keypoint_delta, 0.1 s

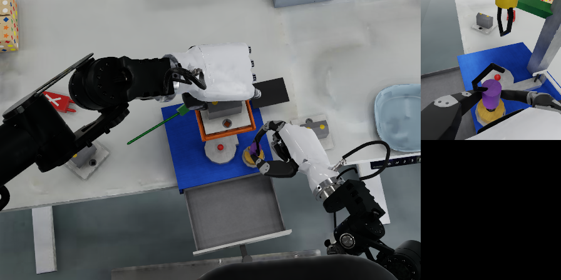R 79 1065 300, -88 46 12, 12 -3 99, 18, tips -15 124 191, -16 171 200, -26 128 150, -48 134 144, -69 139 137. L 21 876 323, 6 98 -19, 97 -2 22, 51, tips 57 120 194, 59 192 202, 60 136 146, 80 139 136, 101 145 128. Camera 1181, 0 96 29, 100 0 0

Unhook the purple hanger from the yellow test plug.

R506501501502500519498501483t500500500i500500500 L499507499480502492513499499t500500500i500499500
